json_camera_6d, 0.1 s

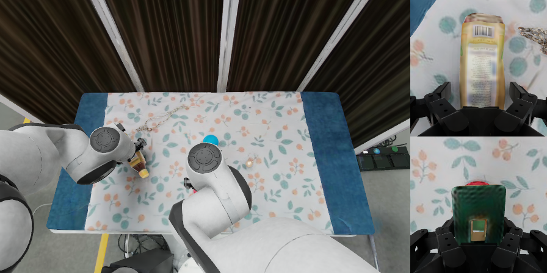R 6 171 744, 2 39 92, 100 0 -2, 62. L -293 71 878, -12 19 97, 78 -58 21, 85. Camera 864, -3 -39 -92
{"right": {"position": [0.006, 0.171, 0.744], "rotation": [0.009, -0.919, 0.394, 1.000, -0.001, -0.024], "gripper": 0.062}, "left": {"position": [-0.293, 0.071, 0.878], "rotation": [-0.609, -0.789, 0.081, 0.783, -0.583, 0.214], "gripper": 0.085}}

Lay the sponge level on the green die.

{"right": {"position": [0.004, 0.166, 0.757], "rotation": [0.027, -0.921, 0.389, 0.999, 0.015, -0.035], "gripper": 0.023}, "left": {"position": [-0.292, 0.069, 0.884], "rotation": [-0.610, -0.789, 0.072, 0.782, -0.584, 0.219], "gripper": 0.085}}
